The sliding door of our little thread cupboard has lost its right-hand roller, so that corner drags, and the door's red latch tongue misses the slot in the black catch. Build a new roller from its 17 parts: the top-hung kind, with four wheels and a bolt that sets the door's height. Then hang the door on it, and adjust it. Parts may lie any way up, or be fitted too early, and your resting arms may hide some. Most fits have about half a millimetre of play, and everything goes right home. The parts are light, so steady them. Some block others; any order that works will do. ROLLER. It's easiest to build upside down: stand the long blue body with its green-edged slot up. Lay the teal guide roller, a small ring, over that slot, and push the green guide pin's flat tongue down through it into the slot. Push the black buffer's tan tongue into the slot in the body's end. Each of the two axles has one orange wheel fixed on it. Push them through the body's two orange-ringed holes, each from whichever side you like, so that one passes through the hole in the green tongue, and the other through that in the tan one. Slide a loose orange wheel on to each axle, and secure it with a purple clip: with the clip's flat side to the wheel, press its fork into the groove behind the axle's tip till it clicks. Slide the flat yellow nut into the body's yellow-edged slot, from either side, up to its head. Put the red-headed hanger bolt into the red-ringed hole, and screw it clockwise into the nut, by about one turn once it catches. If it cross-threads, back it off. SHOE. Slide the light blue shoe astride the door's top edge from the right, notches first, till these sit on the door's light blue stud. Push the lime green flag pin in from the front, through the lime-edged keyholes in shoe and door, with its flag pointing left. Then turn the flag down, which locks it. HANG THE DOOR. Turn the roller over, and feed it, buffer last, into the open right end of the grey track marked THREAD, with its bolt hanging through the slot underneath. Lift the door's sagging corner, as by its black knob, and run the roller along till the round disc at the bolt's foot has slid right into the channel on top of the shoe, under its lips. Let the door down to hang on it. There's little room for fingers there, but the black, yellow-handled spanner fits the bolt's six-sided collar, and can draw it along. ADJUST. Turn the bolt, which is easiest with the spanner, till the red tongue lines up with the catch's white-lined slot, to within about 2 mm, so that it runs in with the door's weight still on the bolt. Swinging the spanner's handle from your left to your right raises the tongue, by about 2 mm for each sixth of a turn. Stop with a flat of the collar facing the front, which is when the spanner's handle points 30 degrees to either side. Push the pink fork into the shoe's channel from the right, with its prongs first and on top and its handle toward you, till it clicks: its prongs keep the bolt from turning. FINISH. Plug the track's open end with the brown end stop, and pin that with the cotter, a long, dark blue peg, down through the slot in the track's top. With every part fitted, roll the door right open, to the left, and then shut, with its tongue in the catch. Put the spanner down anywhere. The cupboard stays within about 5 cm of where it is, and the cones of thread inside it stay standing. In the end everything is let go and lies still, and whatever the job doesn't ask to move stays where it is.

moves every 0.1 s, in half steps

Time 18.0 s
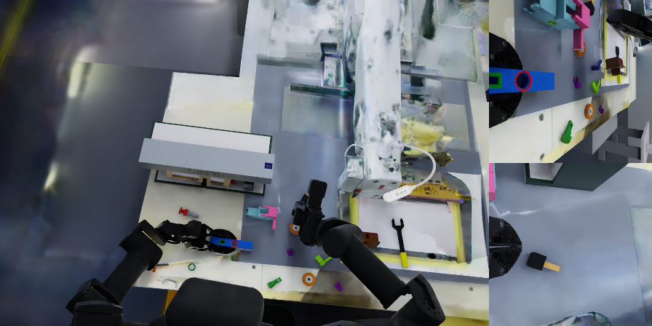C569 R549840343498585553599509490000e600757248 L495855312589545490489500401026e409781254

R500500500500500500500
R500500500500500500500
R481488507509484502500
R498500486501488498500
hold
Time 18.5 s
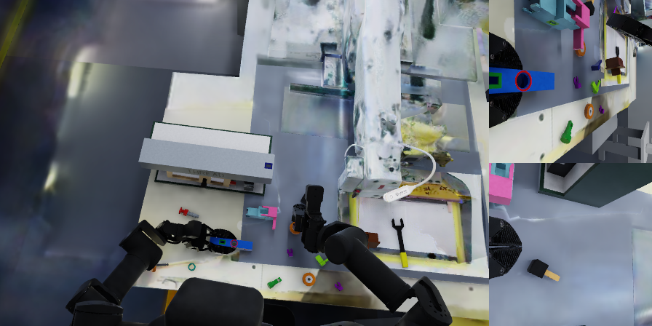C569 R549840341495584554600508497000e601755247 L495855312589545490489500401026e409781254

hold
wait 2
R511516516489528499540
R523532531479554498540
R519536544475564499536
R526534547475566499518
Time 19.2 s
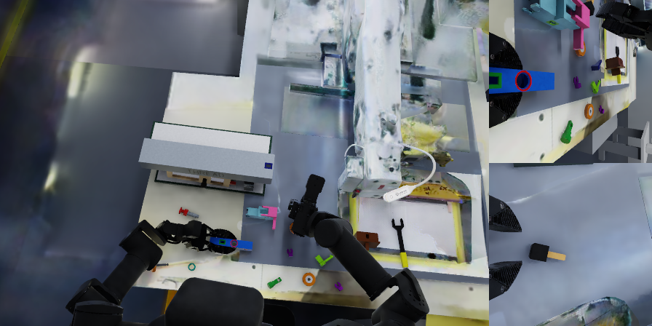C569 R553847346514591538592502461038e592762254 L495855312589545490489500401026e409781254

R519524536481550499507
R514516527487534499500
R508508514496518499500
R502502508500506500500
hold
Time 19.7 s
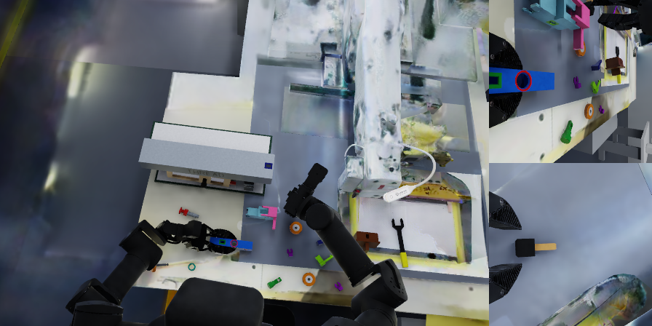C569 R555849350521594528582499443042e582766261 L495855312589545490489500401026e409781254

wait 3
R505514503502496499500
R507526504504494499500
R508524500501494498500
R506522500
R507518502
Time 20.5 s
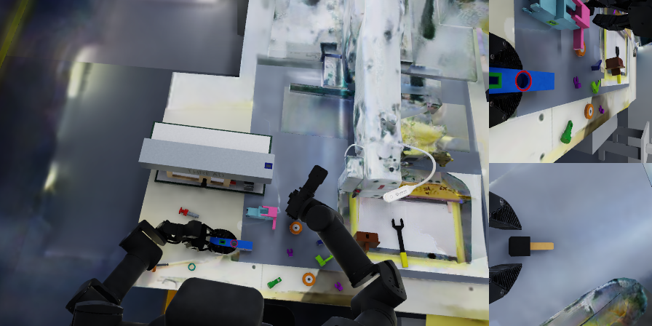C569 R557854351521593531584499446042e582766261 L495855312589545490489500401026e409781254

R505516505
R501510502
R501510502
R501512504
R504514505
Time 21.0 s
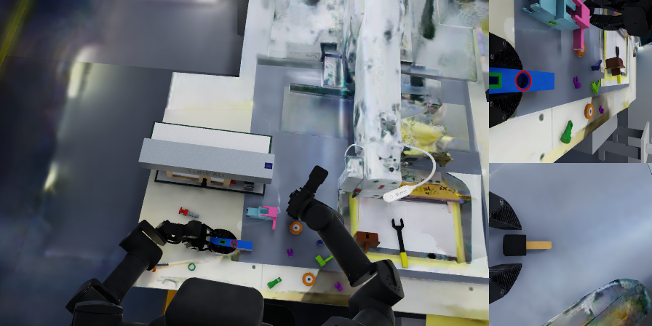C569 R558857352521593530584499446042e581766262 L495855312589545490489500401026e409781254

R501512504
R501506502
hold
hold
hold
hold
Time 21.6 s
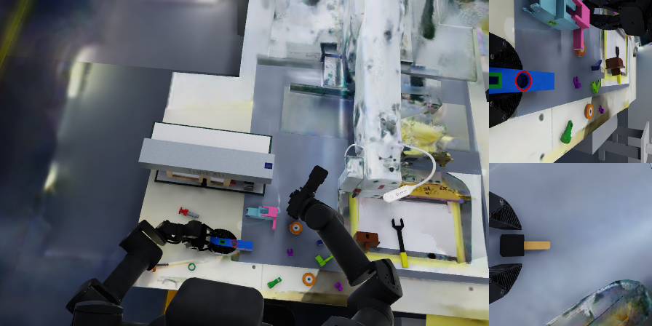C569 R558858353521593530584499446042e580766263 L495855312589545490489500401026e409781254

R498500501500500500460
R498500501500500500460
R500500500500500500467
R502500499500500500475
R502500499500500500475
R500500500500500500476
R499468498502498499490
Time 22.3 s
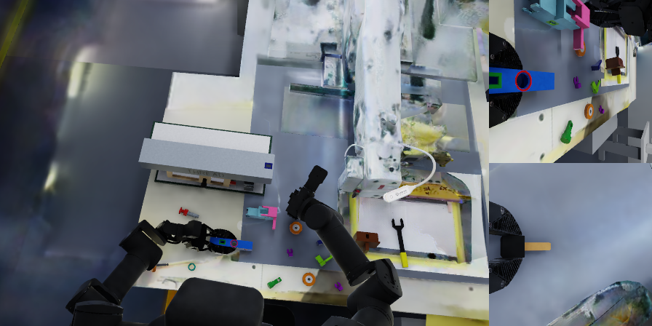C569 R557858352521593530584499446026e581766262 L495855312589545490489500401026e409781254

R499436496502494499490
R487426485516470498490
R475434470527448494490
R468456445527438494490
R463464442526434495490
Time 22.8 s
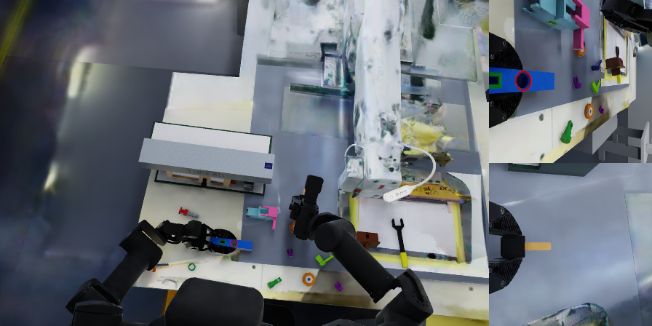C569 R553843349511586550597503475026e595761252 L495855312589545490489500401026e409781254

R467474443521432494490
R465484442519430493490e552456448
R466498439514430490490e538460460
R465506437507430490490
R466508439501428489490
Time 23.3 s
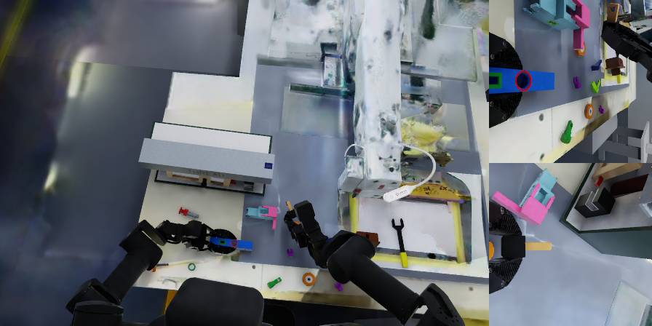C569 R542840333475577559589495544026e607749242 L495855312589545490489500401026e409781254

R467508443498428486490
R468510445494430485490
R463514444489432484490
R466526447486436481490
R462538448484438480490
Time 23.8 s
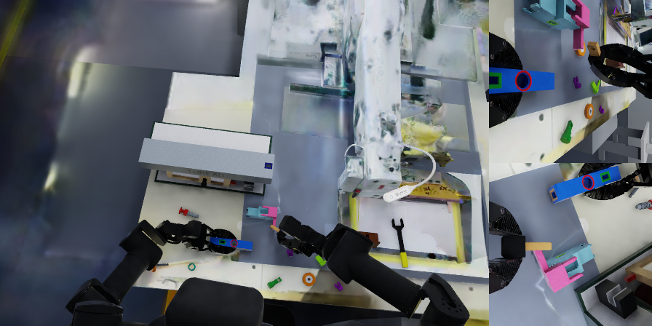C569 R533845318459586529545491589026e608745247 L495855312589545490489500401026e409781254

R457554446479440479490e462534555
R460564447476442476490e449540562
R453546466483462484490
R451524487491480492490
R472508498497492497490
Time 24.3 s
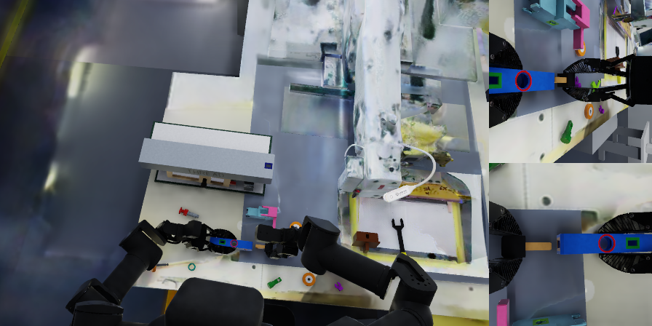C569 R523856309466594503511501599026e599752259 L495855312589545490489500401026e409781254

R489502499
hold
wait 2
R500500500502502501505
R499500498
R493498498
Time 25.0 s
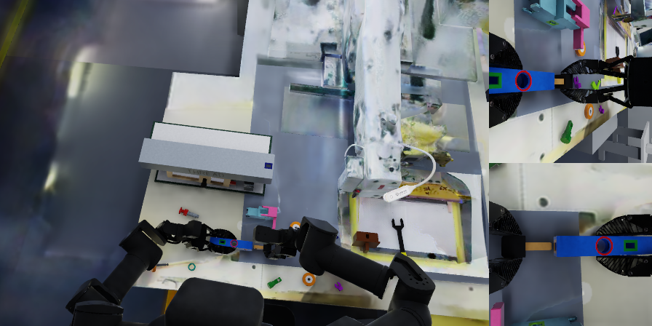C569 R523856309466594504511500599026e598753259 L495855312589545490489500401026e409781254

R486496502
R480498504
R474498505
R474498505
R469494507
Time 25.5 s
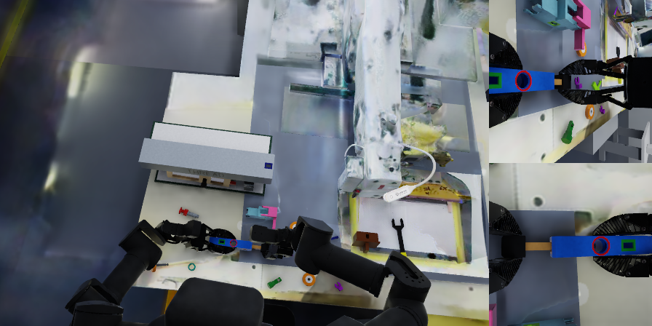C569 R521857309468595503512501599026e596754261 L494855312589545490489500401026e408781255

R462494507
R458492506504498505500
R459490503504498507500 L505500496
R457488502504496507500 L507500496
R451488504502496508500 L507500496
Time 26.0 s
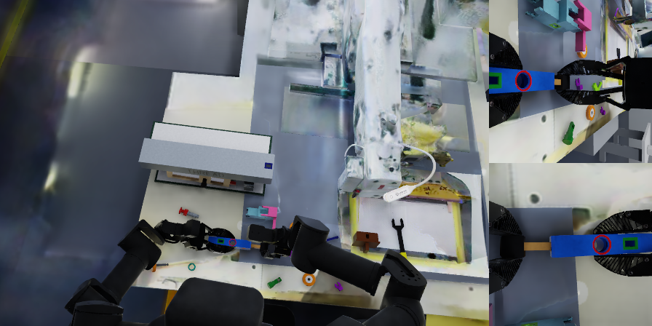C569 R520857310469595504513500599026e594755262 L493855313589546491490500401026e408781255

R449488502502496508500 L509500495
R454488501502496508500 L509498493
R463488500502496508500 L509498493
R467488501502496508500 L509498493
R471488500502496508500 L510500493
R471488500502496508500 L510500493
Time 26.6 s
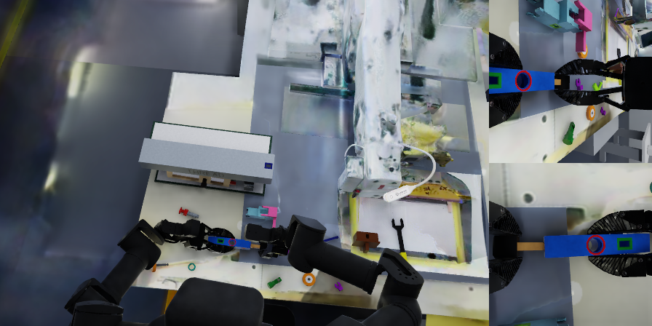C569 R518857310469595504513500599026e593756263 L493855313588546491490500401026e408780255

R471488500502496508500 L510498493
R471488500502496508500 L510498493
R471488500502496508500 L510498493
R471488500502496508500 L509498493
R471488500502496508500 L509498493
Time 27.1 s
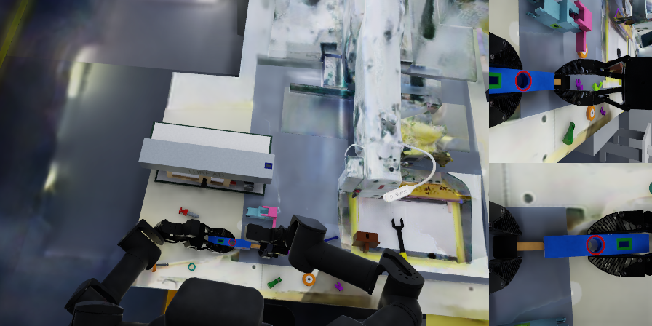C569 R518857310468595504513500599026e593756263 L493855313588546491490500401026e408780255

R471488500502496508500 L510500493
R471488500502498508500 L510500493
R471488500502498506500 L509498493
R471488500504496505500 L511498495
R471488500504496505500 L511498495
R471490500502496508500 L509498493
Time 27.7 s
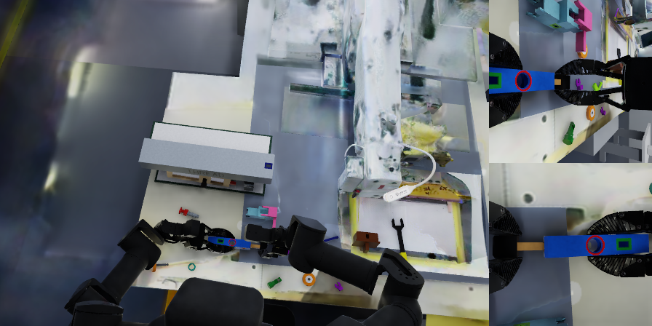C569 R518857310469595504512500599026e593756263 L493855313589546491490500401026e408780255

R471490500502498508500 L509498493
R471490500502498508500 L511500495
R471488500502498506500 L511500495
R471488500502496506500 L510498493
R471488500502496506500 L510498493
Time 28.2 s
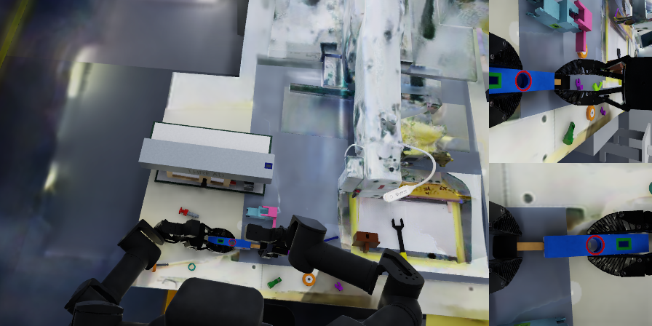C569 R518857310469595504513500599026e593756263 L493855313589546491490500401026e408780255

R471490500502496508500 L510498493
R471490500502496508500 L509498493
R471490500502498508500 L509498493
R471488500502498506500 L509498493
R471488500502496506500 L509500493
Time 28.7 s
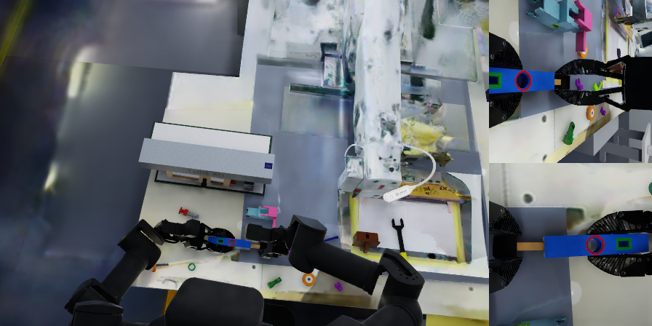C569 R518857310468595504513500599026e594756262 L493855313588546491490500401026e408780255

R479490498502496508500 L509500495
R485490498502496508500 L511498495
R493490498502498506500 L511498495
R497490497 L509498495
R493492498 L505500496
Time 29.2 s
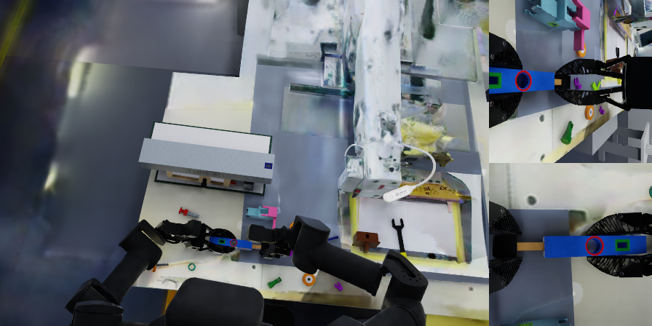C569 R519856310467594504512500599026e595755261 L494855312589545490489500401026e409781255

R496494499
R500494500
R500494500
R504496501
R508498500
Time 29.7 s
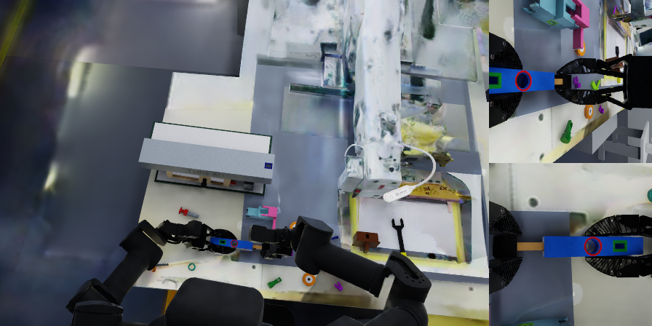C569 R520856309465594504511500599026e596754261 L495855312589545490489500401026e409781255

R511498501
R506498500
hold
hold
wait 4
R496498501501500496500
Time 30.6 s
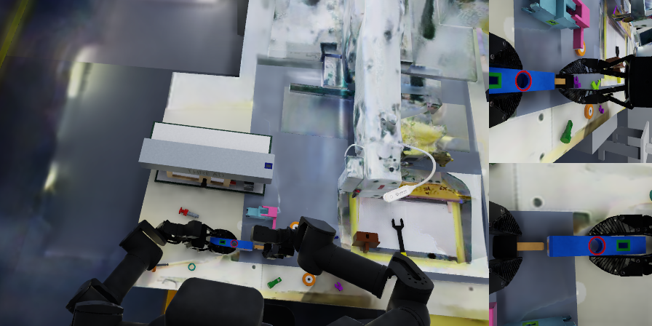C569 R521855309466594504511500599026e597753260 L495855312589545490489500401026e409781255

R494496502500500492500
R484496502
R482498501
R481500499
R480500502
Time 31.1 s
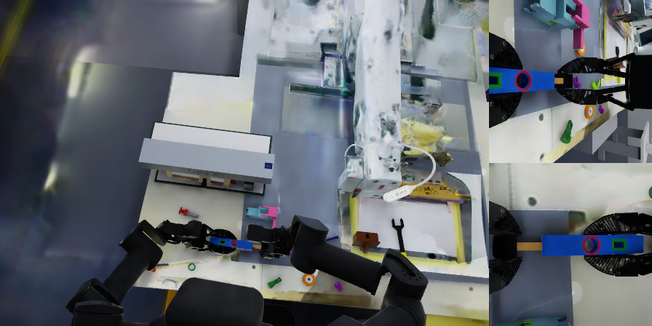C569 R518855310469595504511499599026e595755262 L495855312589545490489500401026e409781255

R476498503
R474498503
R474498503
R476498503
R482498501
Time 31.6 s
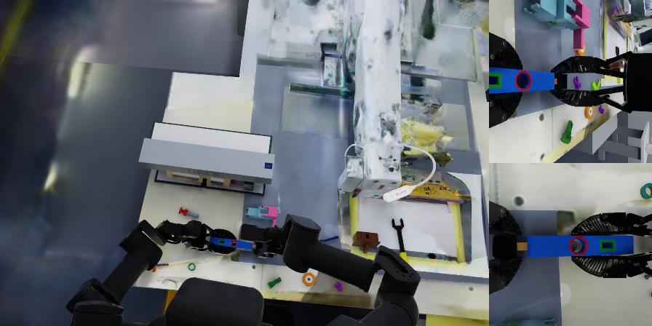C569 R514855310469595504511500599026e591756264 L494855312589545490489500401026e409781255

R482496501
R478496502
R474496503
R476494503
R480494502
